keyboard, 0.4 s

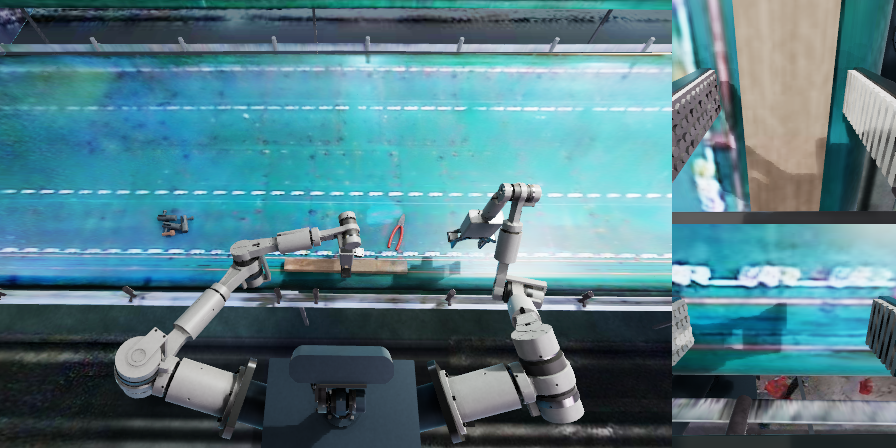R 416 1144 537, -2 100 0, 100 2 -1, 81. L 20 1211 498, 0 100 0, -2 0 -100, 62. Camera 1233, -1 88 48, 100 1 0

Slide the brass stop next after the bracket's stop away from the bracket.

L> a1 r16 w1
